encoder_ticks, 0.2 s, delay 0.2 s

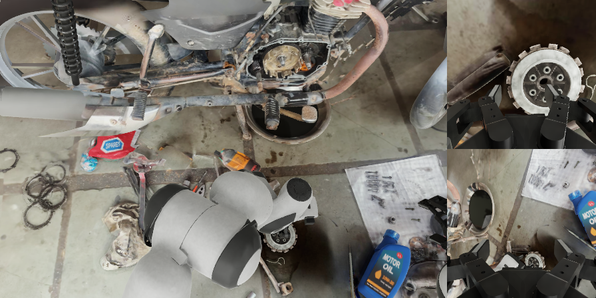R joints -7 -61 -47 -161 -17 133 -12, 291 -459 437, 56 10 -83, -75 -38 -55, 85. L joints -27 40 -14 -121 26 158 -18, 398 -176 55, 0 0 -100, -100 -1 0, 58. Camera 79 53 1233, 46 -3 -89, -3 -100 2
1966,1353,1519,216,1850,3560,1910,85,1736,2508,1885,675,2341,3849,1842,58

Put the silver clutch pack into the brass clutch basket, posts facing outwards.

1966,1353,1519,216,1850,3560,1910,85,1721,2535,1899,691,2349,3863,1831,58
